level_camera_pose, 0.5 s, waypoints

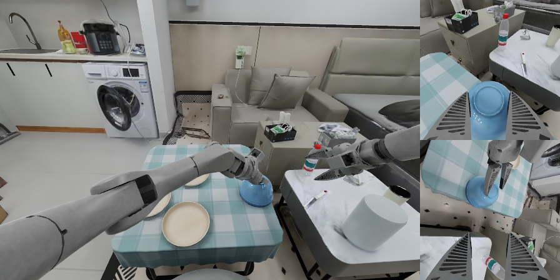R 420 453 505, -21 79 58, -27 -61 74, 78. L 250 591 585, 53 70 49, 68 0 -74, 83. Base. Camera 713, 1 55 84, 100 -2 0
R605613376479579558473439574078 L562648396553570549568500426083 B500500500

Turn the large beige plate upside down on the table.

R605613376479579558473439574080 L562644395553569549568501426085
